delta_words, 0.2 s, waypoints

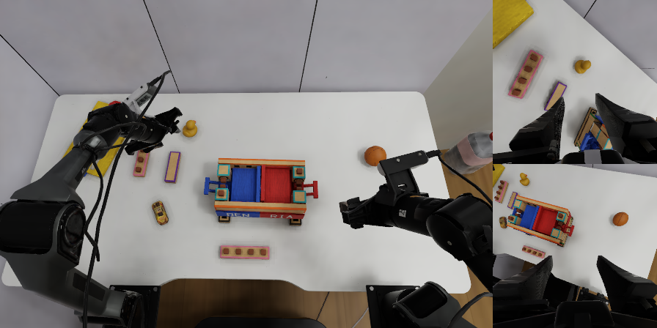R 211 615 181, -25 89 39, 95 15 26, 82. L -234 720 399, 21 91 34, 80 -37 47, 55. Camera 854, -3 92 40, 100 4 0

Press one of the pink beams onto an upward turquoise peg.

R right 0 tipaway 0 close 1 L left 26 down 14 near 4 tipaway 2 cw 6 tipleft 6 open 1
